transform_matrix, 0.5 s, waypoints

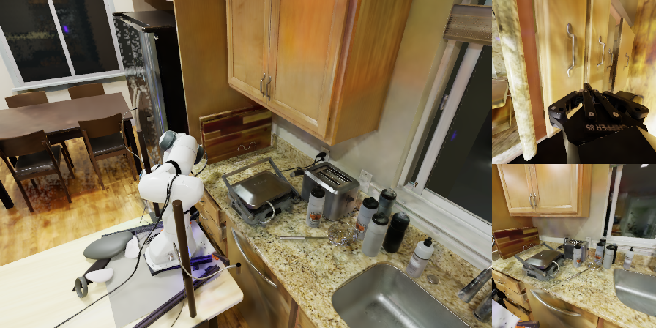R 242 559 -132, 75 -16 -64, -64 1 -76, 0. Camera -223 -925 1085, 44 72 -54, 85 -52 0
matrix: -0.131 -0.645 0.753 0.242 -0.986 0.009 -0.164 0.559 0.099 -0.765 -0.637 -0.132; gripper: 0.000

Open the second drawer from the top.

matrix: -0.141 -0.649 0.748 0.255 -0.983 0.004 -0.181 0.554 0.115 -0.761 -0.638 -0.160
